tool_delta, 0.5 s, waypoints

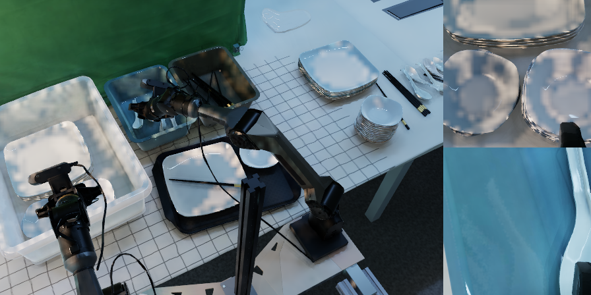R -253 1064 950, -49 75 44, 87 47 17, 21. L -357 887 537, -32 70 64, 89 -1 45, 29. Camera 1142, 0 79 61, 100 0 0

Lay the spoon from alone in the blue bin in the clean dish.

R484516551499493501499 L500500500500500500501
